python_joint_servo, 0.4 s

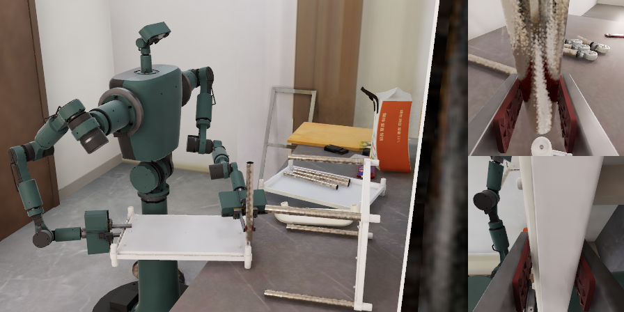R joints 38 -107 104 78 126 -76 110, 21 -230 42, 86 50 -1, -1 0 -100, 21. L joints -105 -130 144 -51 14 22 -6, 477 -261 150, 47 -82 -33, -87 -50 1, 21. Camera 942 -1676 929, -32 88 -34, 94 34 0
right.servo_j([0.656, -1.867, 1.818, 1.366, 2.191, -1.323, 1.919])
right.gripper.move(0.021)
left.servo_j([-1.836, -2.270, 2.510, -0.894, 0.244, 0.389, -0.102])
left.gripper.move(0.021)

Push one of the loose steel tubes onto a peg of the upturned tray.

right.gripper.move(0.000)
left.servo_j([-1.812, -2.243, 2.529, -0.947, 0.236, 0.407, -0.096])
left.gripper.move(0.016)
